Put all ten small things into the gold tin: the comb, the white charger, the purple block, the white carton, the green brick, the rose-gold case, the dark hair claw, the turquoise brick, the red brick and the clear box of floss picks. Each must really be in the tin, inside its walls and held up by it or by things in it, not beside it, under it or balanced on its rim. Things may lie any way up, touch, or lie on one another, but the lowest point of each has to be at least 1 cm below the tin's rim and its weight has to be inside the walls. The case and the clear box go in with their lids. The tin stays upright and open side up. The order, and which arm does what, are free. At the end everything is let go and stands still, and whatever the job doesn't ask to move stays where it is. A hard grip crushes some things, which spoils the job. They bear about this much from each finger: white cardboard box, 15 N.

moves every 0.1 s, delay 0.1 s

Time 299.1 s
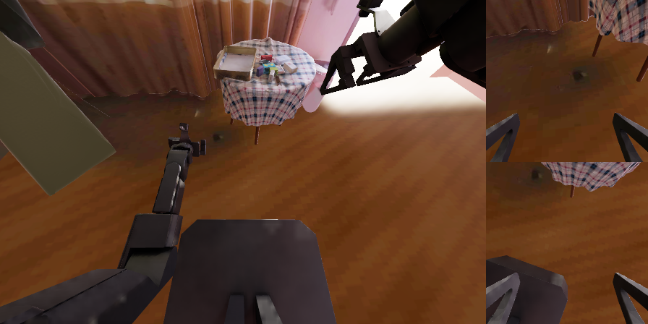C560 R556549327485591540594500534099e629520278 L440628352492551586599514501099e432608234

B520505500
B520505500
B520505500
B520505500
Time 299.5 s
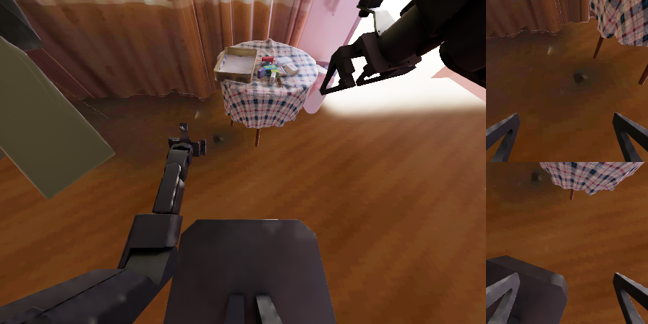C559 R554545329486591540594500534099e628516280 L438624355492551586599514501099e431604237

B520505500
B520505500
B521505500
B521505500
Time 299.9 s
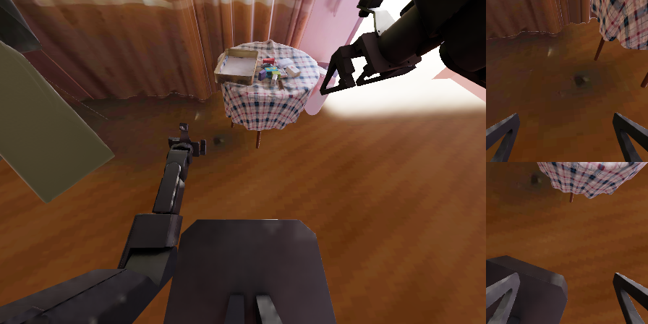C560 R557546331485591540594500534099e631517282 L441626356492551586599514502099e434605237

B521505500
B520505500
B520505500
B520505500
